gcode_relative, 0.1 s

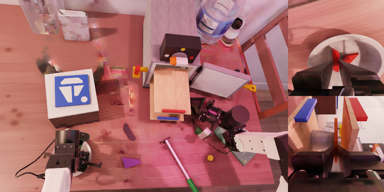R 441 -68 115, 48 88 0, 1 0 100, 6. L 268 296 25, 22 -4 -98, 25 97 1, 11. Camera 147 201 847, 38 -16 -91, -6 -99 15

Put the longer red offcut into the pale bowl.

T1 G91 G1 X-0.3 Y0.5 Z-1.9 A0.0 B0.0 C0.0 S0.0
T2 G91 G1 X-0.7 Y-0.2 Z0.3 A0.0 B0.0 C0.0 S0.0
